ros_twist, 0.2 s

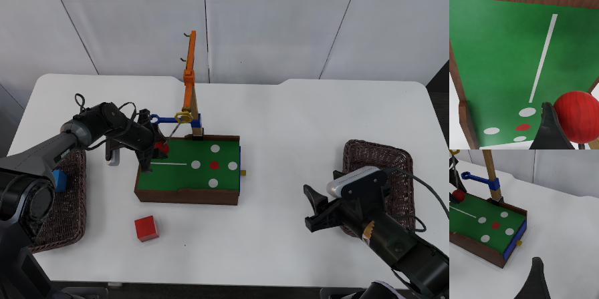R 212 -212 319, 77 34 -53, 41 -91 1, 61. L 391 146 142, 18 -39 -90, 98 11 15, 40. Camera -20 -15 884, 48 -1 -88, -1 -100 1

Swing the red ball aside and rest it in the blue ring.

right_twist: {linear: {x: 0.000, y: 0.000, z: 0.000}, angular: {x: 0.00, y: 0.00, z: 0.00}}
right_gripper: {position: 0.062}
left_twist: {linear: {x: 0.026, y: 0.091, z: 0.057}, angular: {x: 0.49, y: -0.11, z: -0.05}}
left_gripper: {position: 0.029}
